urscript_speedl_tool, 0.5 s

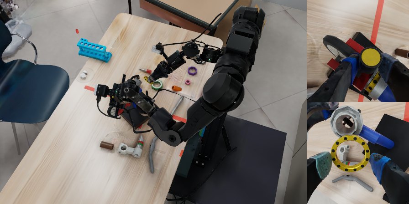R -11 1032 802, -79 52 -34, 12 67 74, 45. L -151 1068 734, -35 83 44, 18 -40 90, 22. Camera 1240, 0 83 56, 100 0 0

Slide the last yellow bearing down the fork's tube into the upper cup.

speedl(in_tool([0.000, 0.000, 0.000, 0.00, 0.00, 0.00]), a=5) # right
rq_move(255) # right
speedl(in_tool([0.002, 0.003, 0.002, 0.00, 0.00, 0.00]), a=5) # left
rq_move(255) # left
